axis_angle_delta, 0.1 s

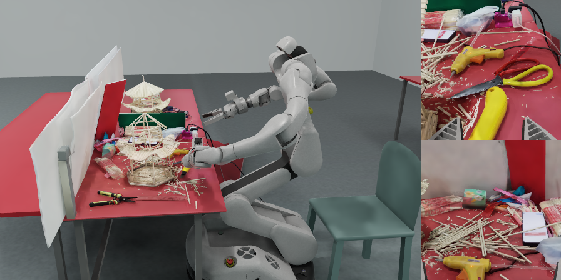R 356 -274 185, 93 -3 -36, -3 -100 2, 119. L 455 41 74, 11 -89 -45, -99 -6 -13, 56. Camera 539 1788 822, -10 -93 -34, -99 10 0

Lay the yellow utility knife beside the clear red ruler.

left position: 0.1 -5.4 -0.7; rotation: -0.16 -0.29 -0.95 3.8; gripper: 6.0
